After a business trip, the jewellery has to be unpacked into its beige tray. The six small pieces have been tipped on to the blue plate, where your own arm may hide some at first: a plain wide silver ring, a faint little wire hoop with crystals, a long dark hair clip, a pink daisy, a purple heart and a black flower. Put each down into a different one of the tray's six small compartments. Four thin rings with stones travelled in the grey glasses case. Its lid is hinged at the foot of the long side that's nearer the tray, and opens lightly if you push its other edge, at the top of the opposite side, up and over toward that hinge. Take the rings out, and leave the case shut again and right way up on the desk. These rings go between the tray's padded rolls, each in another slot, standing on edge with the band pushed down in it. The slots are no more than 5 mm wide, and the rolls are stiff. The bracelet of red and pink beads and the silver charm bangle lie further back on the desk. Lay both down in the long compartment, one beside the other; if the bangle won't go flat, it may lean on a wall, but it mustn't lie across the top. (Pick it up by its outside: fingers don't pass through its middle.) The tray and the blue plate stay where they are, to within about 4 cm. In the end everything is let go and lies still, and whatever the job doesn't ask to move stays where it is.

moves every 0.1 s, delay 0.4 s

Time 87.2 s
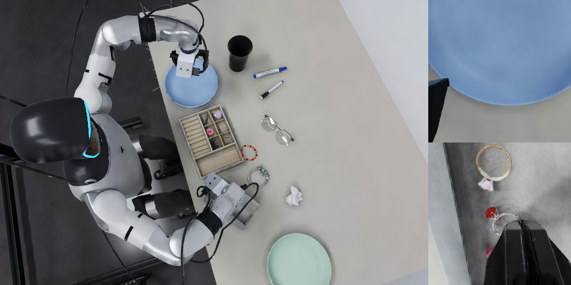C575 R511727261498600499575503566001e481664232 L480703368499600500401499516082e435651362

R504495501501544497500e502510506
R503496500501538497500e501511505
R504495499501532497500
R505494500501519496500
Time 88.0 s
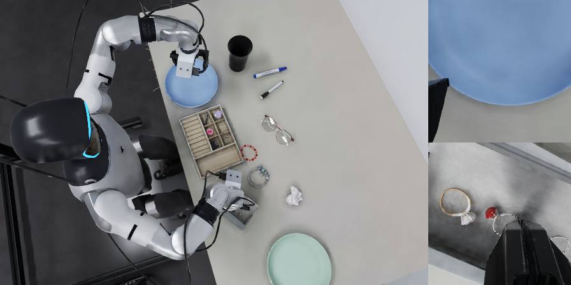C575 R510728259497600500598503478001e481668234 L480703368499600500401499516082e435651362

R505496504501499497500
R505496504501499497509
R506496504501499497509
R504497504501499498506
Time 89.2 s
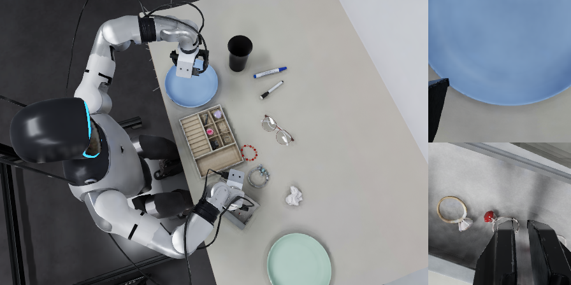C575 R511727260499600500597501476009e481668235 L480703368499600500401499516082e435651362

R495493499492483498513
R494497499487474497507
R494498499484469496500
R493500499482466498500
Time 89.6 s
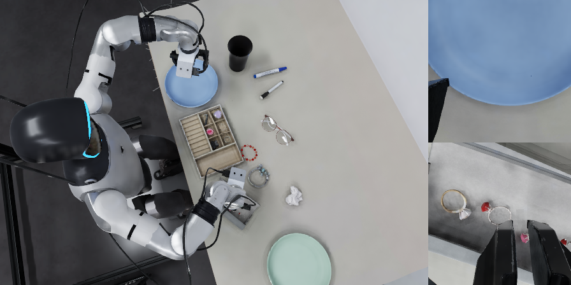C575 R512721260501600501598499478012e481665234 L480703368499600500401499516082e435651362

R491502500481466499500
R492504500483471501500
R493505498485476501500
R496504497489484502500
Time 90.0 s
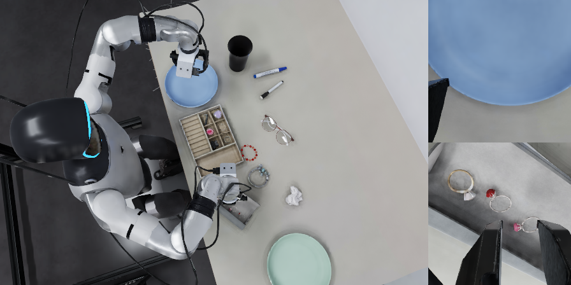C575 R511718261508599488599493509022e482661236 L480703368499600500401499516082e435651362

R497503497492490501500
R498502498496495501500
R499502497
R499501498
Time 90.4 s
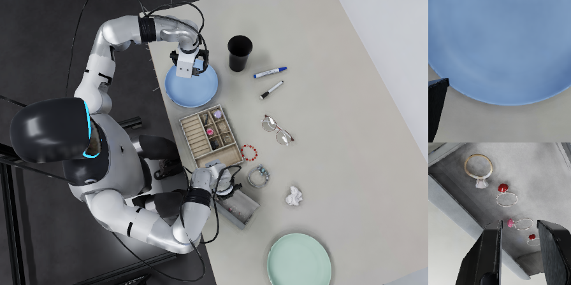C575 R509719262515595473589498545022e483658239 L480703368499600500401499516082e435651362

R499501497
R499501497
R499501498
hold
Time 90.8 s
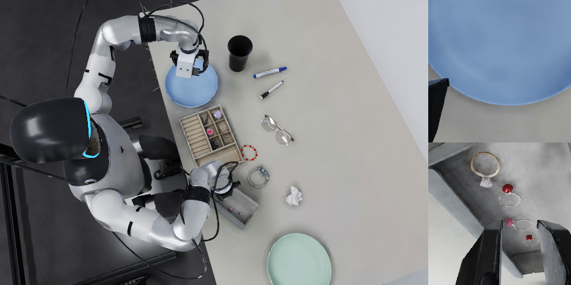C575 R509719263516595472587500549022e484658240 L480703368499600500401499516082e435651362

hold
hold
hold
R501499498504502502500
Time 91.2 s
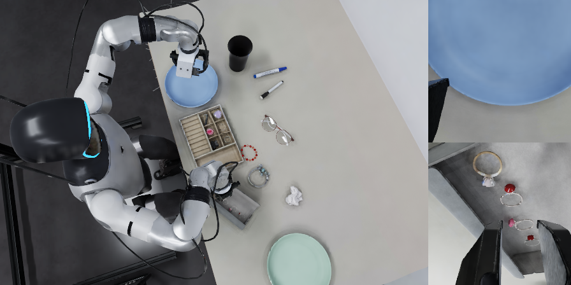C575 R508719262516594471587500549022e484658240 L480703368499600500401499516082e435651362

R503498497508503504500
R504499497515505508500
R506500498520506509500
R506500499521505509500
R505500502519504508500
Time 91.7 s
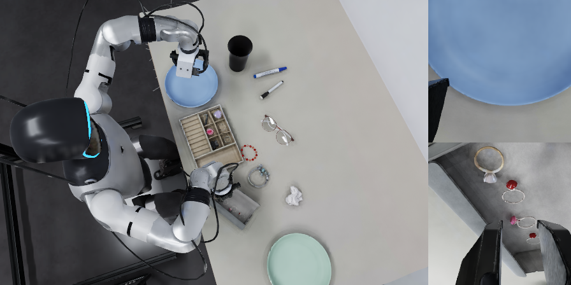C575 R509719261515595472588501548022e483658238 L480703368499600500401499516082e435651362

R503500504513502506500
R502500504509502504500
R501500504505501502500
R501500503503501501500
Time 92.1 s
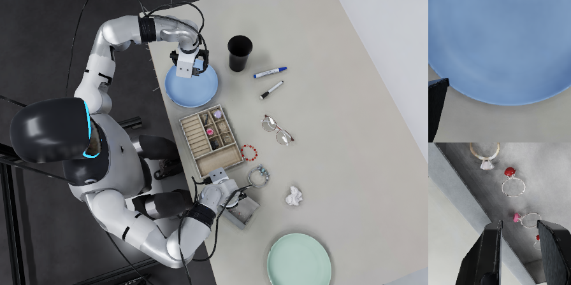C575 R511720258502600493591501541022e480658231 L480703368499600500401499516082e435651362

R500499503
R500500503
R500500502
hold
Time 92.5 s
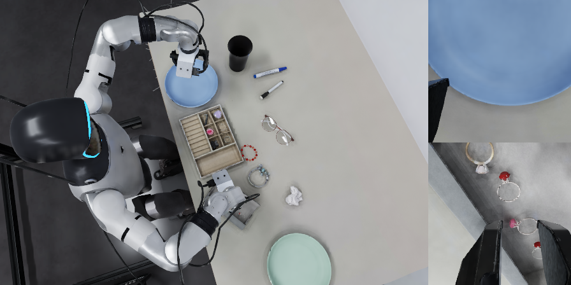C575 R511720258499600498592501539022e479659229 L480703368499600500401499516082e435651362

hold
hold
hold
R499506503500500500494
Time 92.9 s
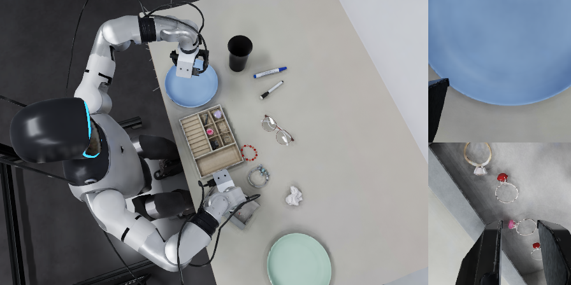C575 R511719259499600500592501539022e479659229 L480703368499600500401499516082e435651362

R498513505500500500494
R498517505500500500494
R499517503
R500513501
R500510498
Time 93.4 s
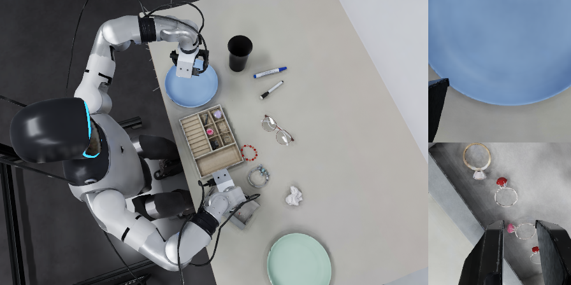C575 R511722260498600501592501540017e480660230 L480703368499600500401499516082e435651362

R501506497
R501504497
R501503497
R500504496
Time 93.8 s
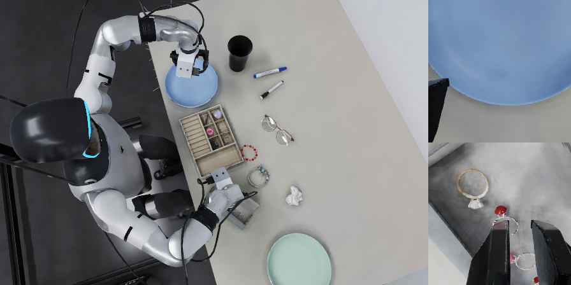C575 R510726262498600502592501540014e480663231 L480703368499600500401499516083e435651362

R500505496
R500505497
R500503498
R500503497
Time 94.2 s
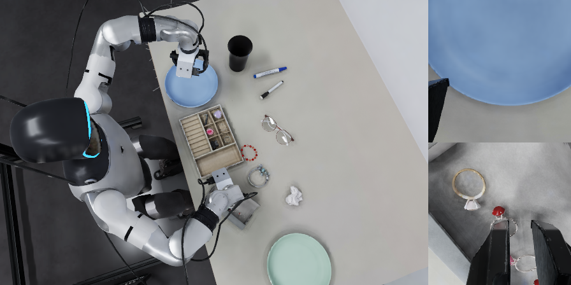C575 R511727262499600502592501539014e480664232 L480703368499600500401499516083e435651362

R500502497499499500495
R500502497499499499495
R499502497498500500493
R498502497498500500495
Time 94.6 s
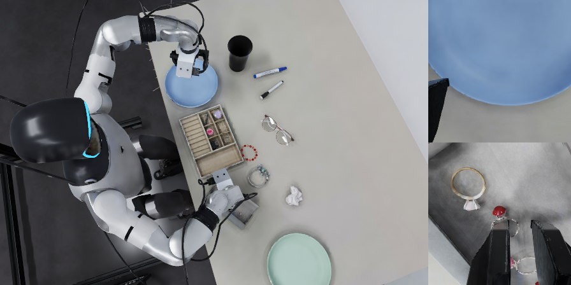C575 R511728261499600502592501539014e480664232 L480703368499600500401499516083e435651362

R498502497
R499502498
R499502498
R499502498
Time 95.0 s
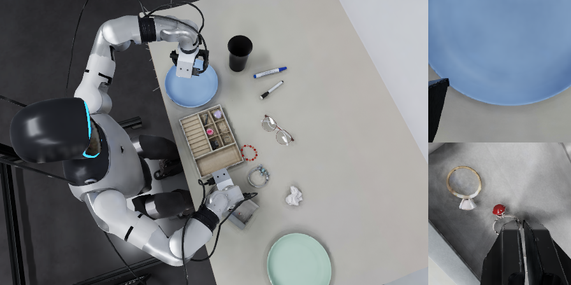C575 R511728261500600502592500539003e480664232 L480703368499600500401499516083e435651362

R498502498500500501504
R498502498
R498502499
R498502498
R498502498
R498502498
R498502498
R498502499
R498502499
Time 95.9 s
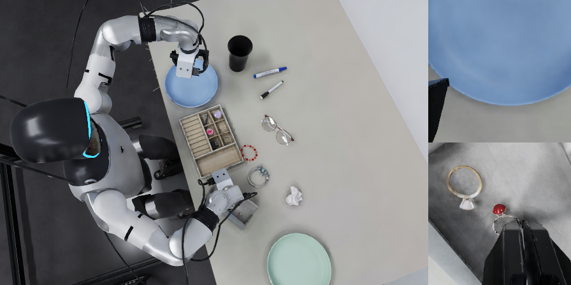C575 R511728261500600501592499540003e480664232 L480703368499600500401499516083e435651362

R498502498
R498501499
R498501499
R498502498
R499498499
R500494500
R501493501499509501500
R503492503500517500500
R505493505501521499500
R506494505502522498500
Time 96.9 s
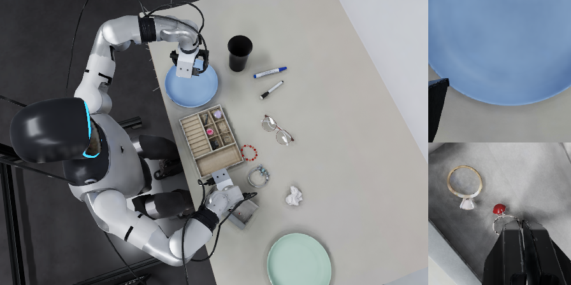C575 R511728261499600501592500540003e480664232 L480703368499600500401499516083e435651362

R506495506502514497500
R505496505502507498500
R504496506502501498500
R504497506
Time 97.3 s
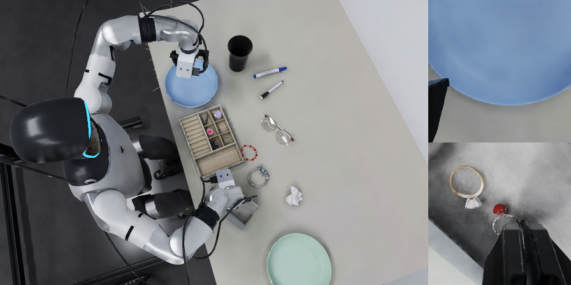C575 R510728260497600499598503522003e481664232 L480703368499600500401499516083e435651362

R504497506
R504497506
R504497506502500498514
R504496506502500498507
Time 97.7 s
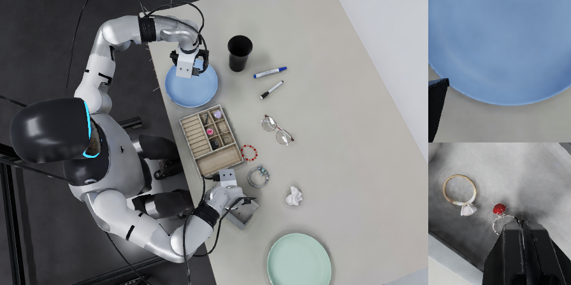C575 R511728260498600499599502513003e481665233 L480703368499600500401499516083e435651362

R502497505
R502497503
R501497502
R501498501
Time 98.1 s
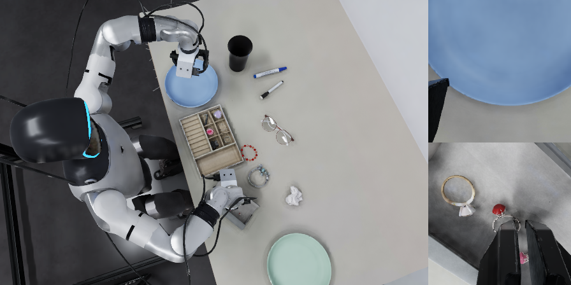C575 R511728260499600500599501513011e481665233 L480703368499600500401499516083e435651362

R501498501
R501494500
R501490501
R500484500
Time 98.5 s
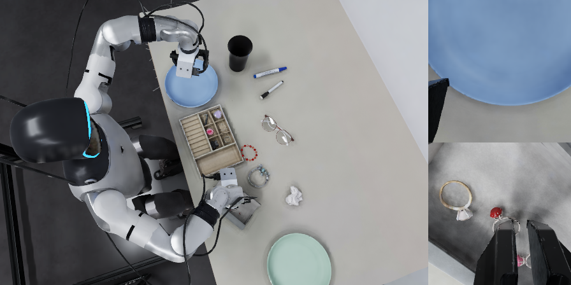C575 R512727261499600500599501513009e481665233 L480703368499600500401499516083e435651362

R500481499
R498484499494494498514
R496490500489488496514
R494495498482482494508
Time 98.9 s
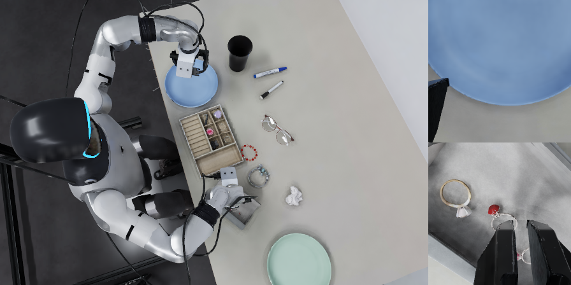C575 R512725261500600501599500513009e481663233 L480703368499600500401499516083e435651362

R492498498479478493500
R493500498480480494500
R494502496482483496500
R496502496487489497500
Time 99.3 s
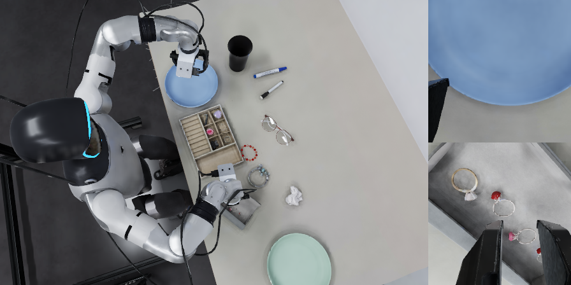C575 R511719262503600494598498522022e482660234 L480703368499600500401499516083e435651362

R498502496491493498500
R500501496495497499500
R501501497
R501500498
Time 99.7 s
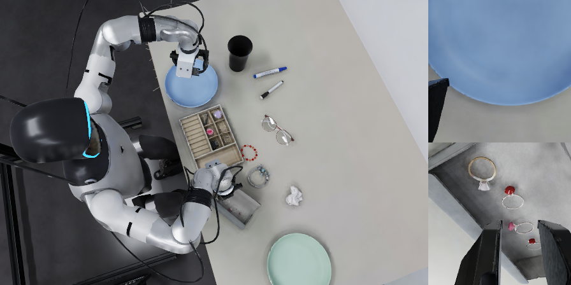C575 R509719263513596475590499544022e483657239 L480703368499600500401499516083e435651362

hold
hold
hold
hold
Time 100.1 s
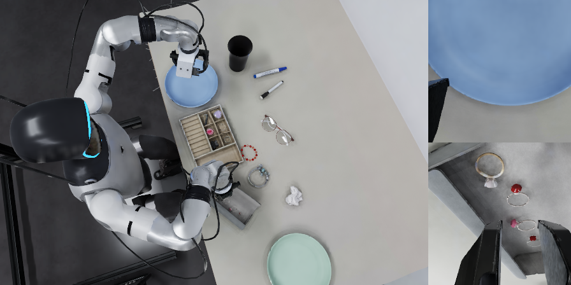C575 R508719262515595471588501548022e484657241 L480703368499600500401499516083e435651362

hold
hold
R498506501500499500494
R497512503500498500494
R497517503500498500495
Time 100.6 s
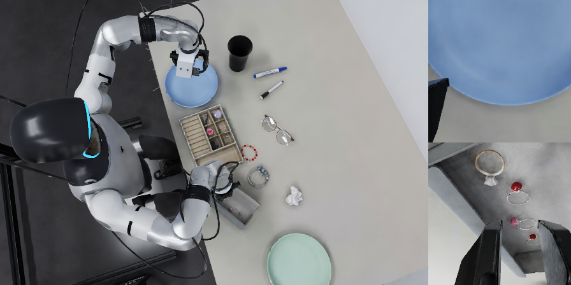C575 R508719262515594470588501548022e484657241 L480703368499600500401499516083e435651362

R496518502500498500500
R498514500
R500511499
R501507498
R500505498
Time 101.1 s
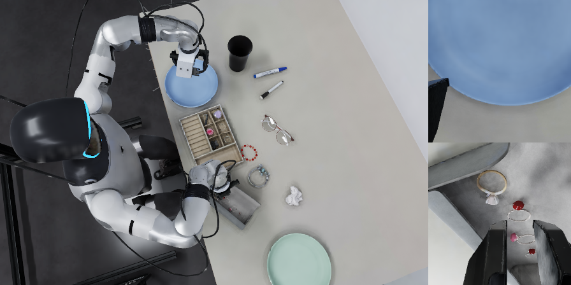C575 R507724264516594471586502552015e484660242 L480703368499600500401499516083e435651362

R500504497
R500505496
R500505497
R500505497
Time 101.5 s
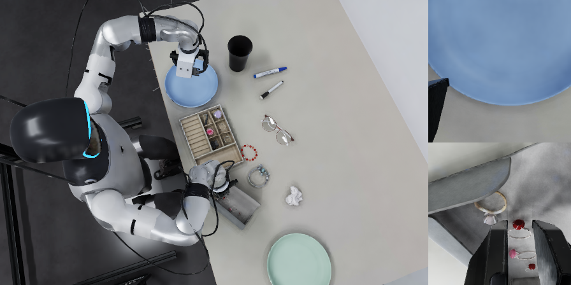C575 R507726264516594471586501552015e484662243 L480703368499600500401499516083e435651362

R500504497500501500494
R499503498500501500494
R499503498500501500492
R499502498500501501494
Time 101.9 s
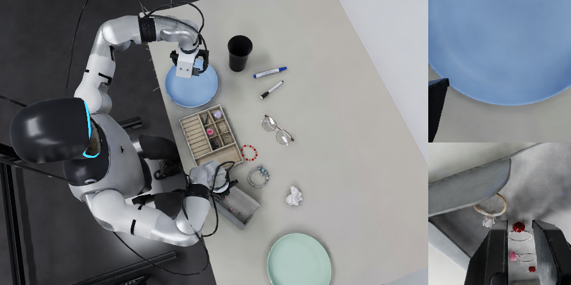C575 R507727264517594471586501552015e484662242 L480703368499600500401499516083e435651362

R499503498500500501495
R499502498500500501495
R499502498500501500495
R499502498500501500504
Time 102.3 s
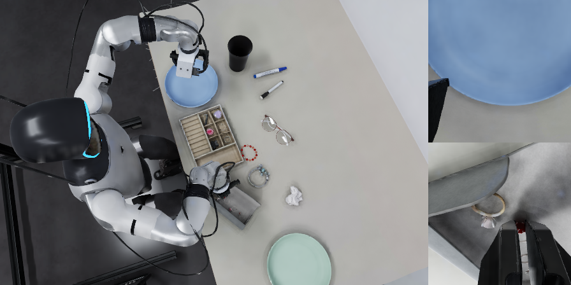C575 R507727263517594471586500552006e484663242 L480703368499600500401499516083e435651362

R499502498
R499501499
R499501499
R499501499
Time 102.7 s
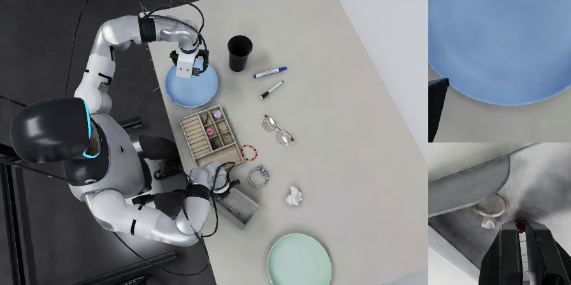C575 R507727263517594471586500552005e484663242 L480703368499600500401499516083e435651362

R499501499
R499501499
hold
R499501499
R499501499
hold
R499501499
R499501499
R499496499
R499491499
R499479499
R500469501
R497466511508500503500
R492468521516501507500
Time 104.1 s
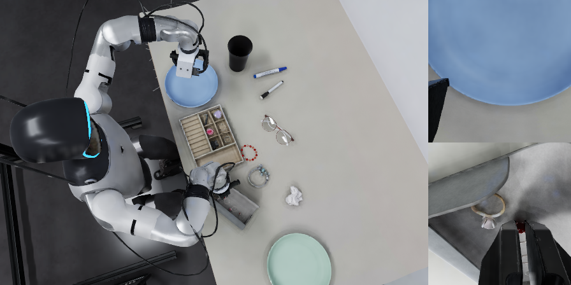C575 R507727263517594471586500551005e484662242 L480703368499600500401499516083e435651362

R486470537525502511500
R482471549529502513500
R479477557532503514500
R478482558532504515500
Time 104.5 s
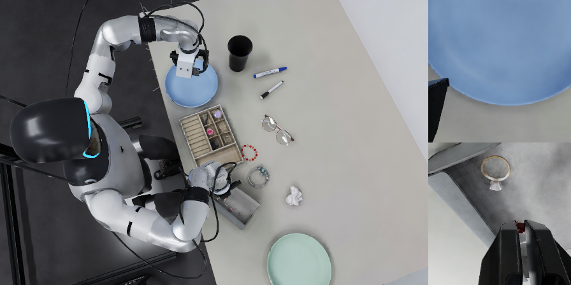C575 R506718264512597477587500549005e483657239 L480703368499600500401499516083e435651362

R479486559532505515500
R479488560532504515500
R480491559532504515500
R480492559533504515500
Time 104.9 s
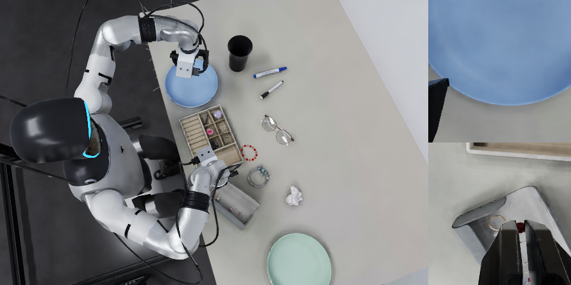C575 R499712279495599510590500543005e482658236 L480703368499600500401499516083e435651362

R481494558532504516500
R481495558532504516500
R485497549528503513500
R489498540524502511500
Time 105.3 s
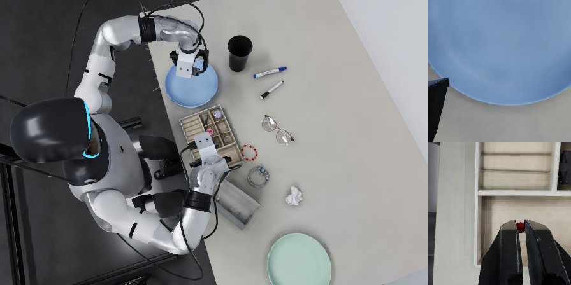C575 R491712298477586545592505538005e482668238 L480703368499600500401499516083e435651362

R495496527517501506500
R498495518512500504500
R500493510507500501500
R499492507504499500500
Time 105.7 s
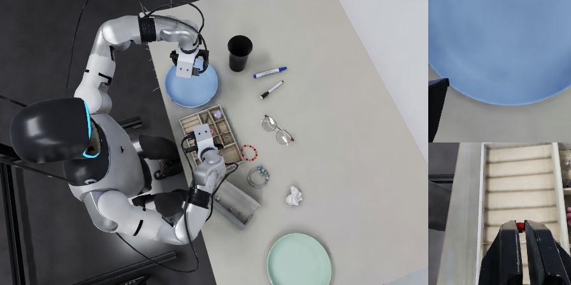C575 R484715315466563570593512535005e480680242 L480703368499600500401499516083e435651362

R499491505503498499500
R498492505503498499500
R499492505503498499500
R498491505503498499500
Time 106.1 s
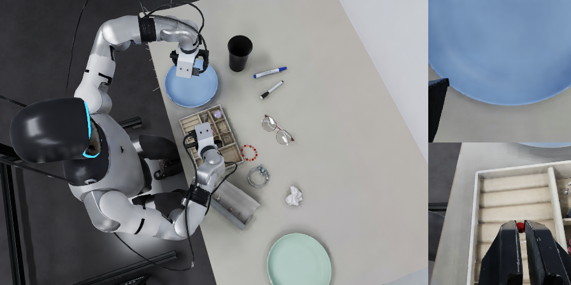C575 R484716318465556575593512534005e478684244 L480703368499600500401499516083e435651362

R499492504
R499494503
R499497502
R499498501
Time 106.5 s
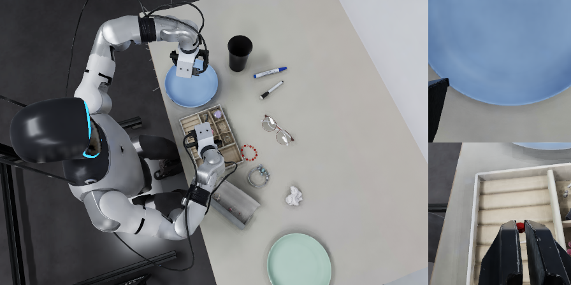C575 R484716319465555576593512535005e478684244 L480703368499600500401499516083e435651362

hold
hold
hold
hold
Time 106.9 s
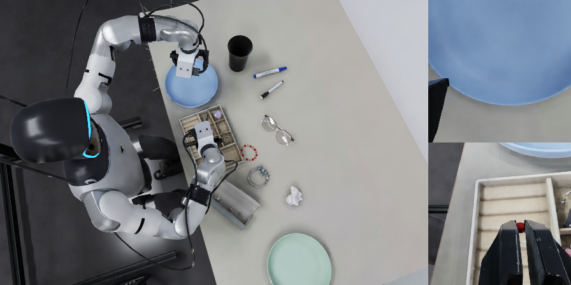C575 R484715319464554576593511536005e478684244 L480703368499600500401499516083e435651362

R501504500
R503508500
R504511499
R503513498
R500512497
R499510498
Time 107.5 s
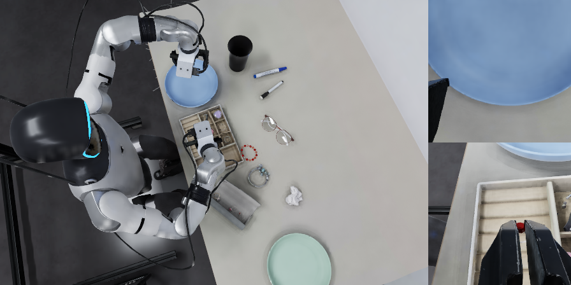C575 R484714320464553577592510537005e478684245 L480703368499600500401499516083e435651362

R499509498
R499509498
R499508498
R499508498
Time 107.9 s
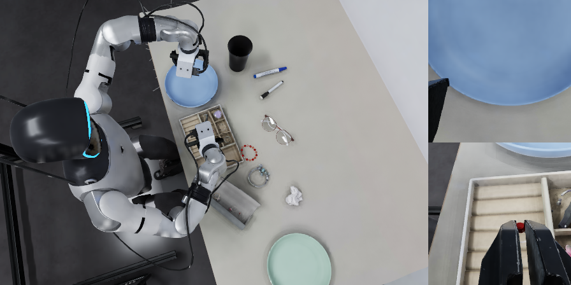C575 R485716320464553577593510536005e478685245 L480703368499600500401499516083e435651362

R499508498
R498508498
R498508498
R498508499
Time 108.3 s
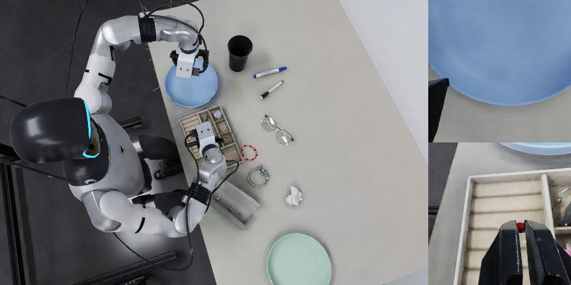C575 R485717320464553577593510536005e478685246 L480703368499600500401499516083e435651362

R499507499
R499507498
R499507497
R499506497
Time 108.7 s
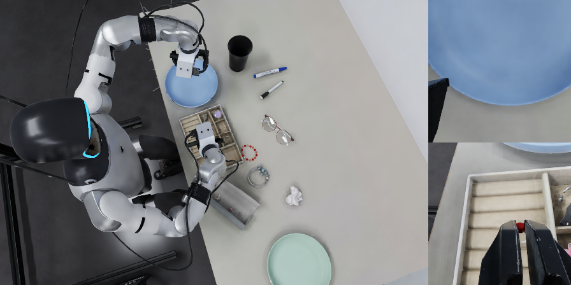C575 R485718320464553577593510536005e478685246 L480703368499600500401499516083e435651362

R499506497
R499506498
R500506498
R500506497
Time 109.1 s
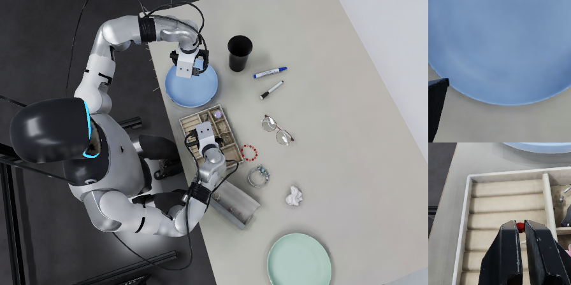C575 R485718320464553577593510537005e478685246 L480703368499600500401499516083e435651362

R500505497
R499505498
R499505498
R499504498
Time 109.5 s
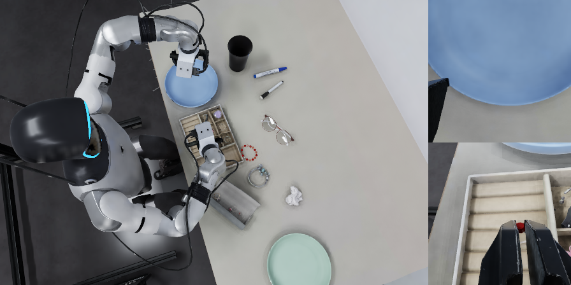C575 R484718320464552577592509537005e477685246 L480703368499600500401499516083e435651362

R500504498
R499504498
R499504498
R499504498
R499504498
R500504498
R500504498
R499502499
R498500499
R499499498
R500498497
R500498496
R501499495
R502500496
